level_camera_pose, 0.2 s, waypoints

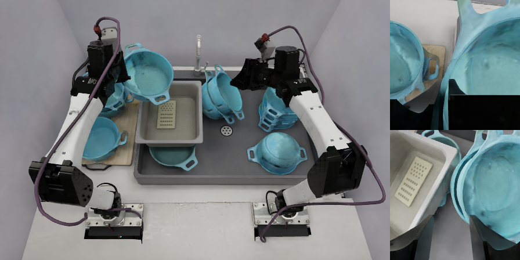R 160 679 587, -64 44 63, 76 41 50, 38. L -242 648 608, -3 47 88, 99 -8 7, 8. Camera 975, 1 87 50, 100 -2 0
R540670397436544563576541550038 L439662402497547588599492507008

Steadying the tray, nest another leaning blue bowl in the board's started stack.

R538679399428540556569544557039 L429667402489549586598490518000
